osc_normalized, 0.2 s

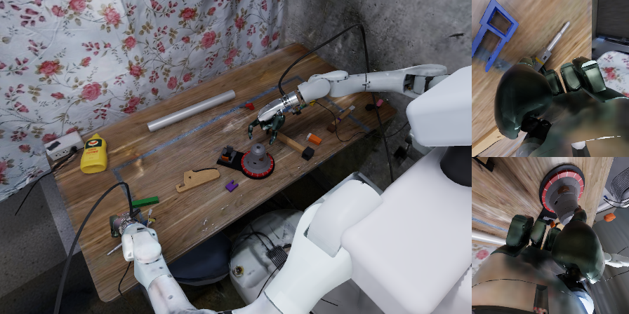R 463 -28 129, -38 59 -72, -84 -55 -1, 68, tips 35 -119 246, 38 -202 247, 37 -138 147, 59 -137 142, 72 -143 123. L 465 552 9, -3 26 -97, 99 13 1, 14, tips -29 159 228, -29 184 227, -9 153 138, 12 156 132, 27 165 118. Camera -57 482 1002, 47 -35 -81, -59 -80 0

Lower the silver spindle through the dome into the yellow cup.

[0.000, 0.000, 0.000, 0.000, 0.000, 0.000, -0.48, 0.000, 0.000, 0.000, 0.000, 0.000, 0.000, 0.000, 0.000, 0.000, 0.000, 0.000, 0.000, 0.000, 0.000, 0.000, 0.004, 0.002, 0.006, 0.002, -0.004, 0.001, 1.00, 0.000, 0.000, 0.000, 0.000, 0.000, 0.000, 0.000, 0.000, 0.000, 0.000, 0.000, 0.000, 0.000, 0.000, 0.000]
